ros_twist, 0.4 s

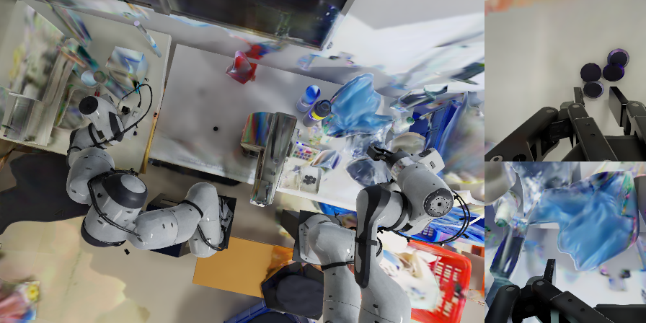R 351 -313 359, 49 0 -87, 0 100 0, 88. L 315 696 25, 0 -1 -100, -98 18 0, 30. Camera 145 144 1326, 8 1 -100, 18 -98 0

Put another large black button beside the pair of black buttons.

right_twist: {linear: {x: 0.000, y: 0.000, z: 0.000}, angular: {x: 0.00, y: 0.00, z: 0.00}}
right_gripper: {position: 0.088}
left_twist: {linear: {x: -0.001, y: -0.001, z: -0.025}, angular: {x: 0.00, y: 0.00, z: 0.00}}
left_gripper: {position: 0.029}
